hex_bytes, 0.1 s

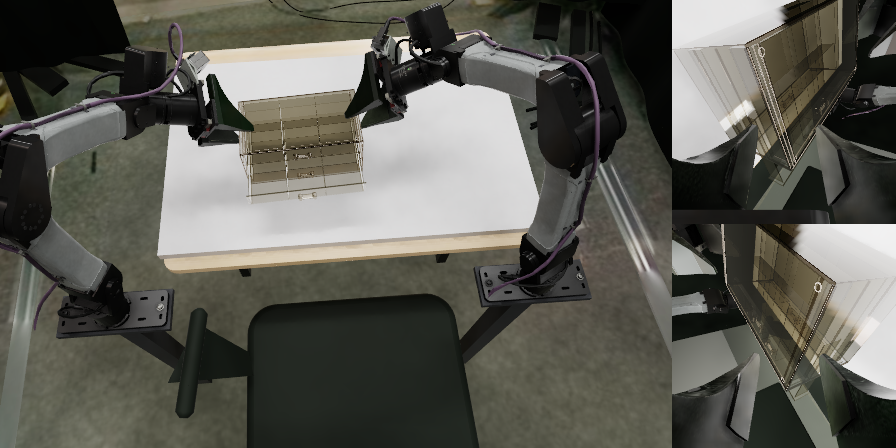R 35 765 619, -87 50 -2, 48 84 25, 57. L -192 773 591, 81 50 32, 56 -82 -15, 56. Camera 921, -1 89 45, 100 1 0

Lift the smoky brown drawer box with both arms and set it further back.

80E7FD7FB8047F77FC5EE808800806800800800602
